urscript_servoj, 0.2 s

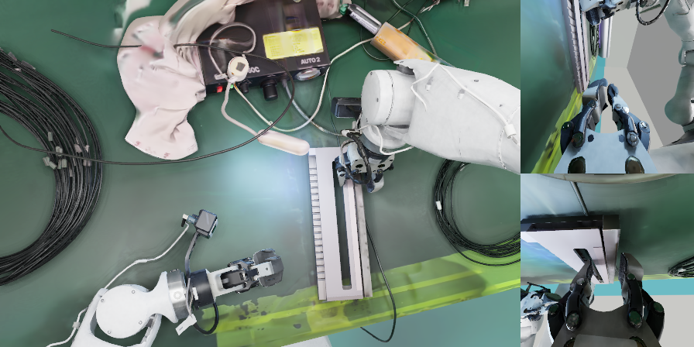R joints 18 -52 -68 -77 60 18 50, 329 -343 24, -32 10 -94, -24 -97 -2, 44. L joints 85 -86 -54 -74 -5 -19 -56, 226 -149 89, 1 -100 0, 9 0 100, 0. Camera 289 -50 853, 12 -15 -98, -27 -96 11
servoj([0.3197, -0.9132, -1.1867, -1.3475, 1.0529, 0.3100, 0.8807]) # right
rq_move(161) # right
servoj([1.4864, -1.5096, -0.9403, -1.2982, -0.0870, -0.3339, -0.9694]) # left
rq_move(255) # left

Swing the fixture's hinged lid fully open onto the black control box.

servoj([0.4560, -0.8609, -1.2176, -1.5112, 1.0348, 0.3903, 0.8313]) # right
rq_move(164) # right
